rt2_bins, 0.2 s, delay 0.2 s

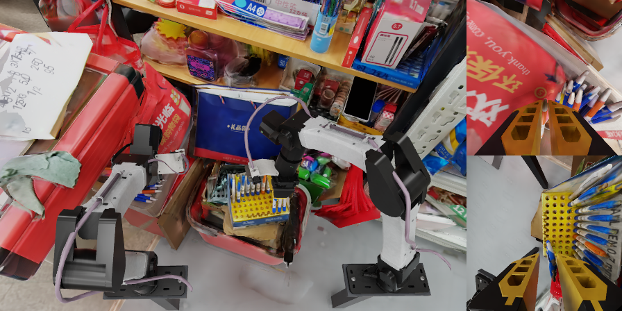R 226 -31 69, -32 23 -92, 94 17 -28, 24. L 303 322 78, 47 18 -86, -85 -15 -50, 6. Camera -158 87 959, 49 0 -87, -1 -100 0

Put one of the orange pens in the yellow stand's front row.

0 128 131 138 137 121 123 189 127 122 132 128 128 128 252
